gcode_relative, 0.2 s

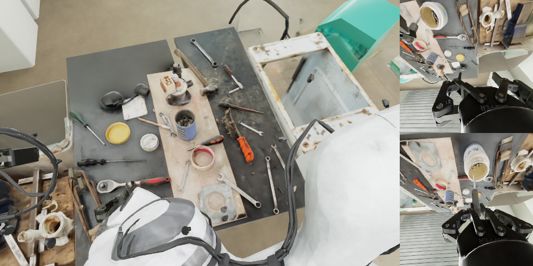R 274 144 277, 63 10 -77, -9 99 5, 24. L 348 358 382, 47 -1 -88, 0 100 0, 88. Camera 117 8 843, 46 -6 -89, -12 -99 0

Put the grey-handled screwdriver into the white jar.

T1 G91 G1 X-3.4 Y3.7 Z-0.8 A0.5 B-1.8 C2.3 S0.5
